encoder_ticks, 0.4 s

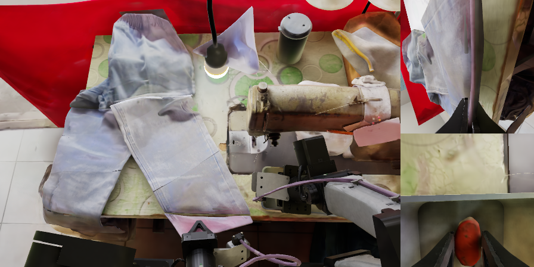R joints 14 83 20 -11 -15 -72, 200 -126 32, 19 32 -93, 98 -6 18, 23. L joints -98 91 34 -51 -48 -22, 103 57 102, 77 10 -63, -63 -3 -78, 2. Camera -2 3 859, 39 7 -92, 3 -100 -6
2203,2991,2276,1917,1874,1223,23,930,3086,2430,1462,1497,1803,2

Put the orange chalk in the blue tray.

2191,3003,2266,1965,1848,1208,12,883,3254,2451,1495,1473,1690,0
